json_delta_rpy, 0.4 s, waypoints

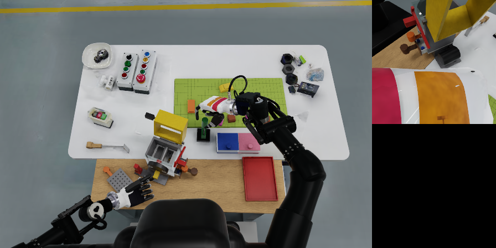R 479 -64 192, -50 58 -64, 75 66 1, 38, tips -71 108 181, -80 174 201, -69 120 145, -87 120 134, -108 124 127. L 290 118 121, 64 -68 36, 17 -32 -93, 35, tips -1 139 171, 4 197 183, 17 144 132, 32 153 122, 53 161 116. Camera 19 -29 1207, 41 2 -91, 2 -100 -2

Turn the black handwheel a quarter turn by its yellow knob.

{"right": {"position": {"x": -0.1, "y": 0.0, "z": 0.0}, "rotation": {"roll": 0.0, "pitch": 0.1, "yaw": 0.0}, "grip": 0.46, "index": {"index_x": 0.0, "index_y": -0.3, "index_z": 0.0}}, "left": {"position": {"x": 2.3, "y": -7.1, "z": 2.5}, "rotation": {"roll": 0.0, "pitch": -0.4, "yaw": -0.1}, "grip": 0.43, "thumb": {"thumb_x": 0.0, "thumb_y": 0.9, "thumb_z": -0.3}, "index": {"index_x": 0.1, "index_y": -0.4, "index_z": 0.0}, "ring": {"ring_x": 0.0, "ring_y": 0.0, "ring_z": -0.1}}}
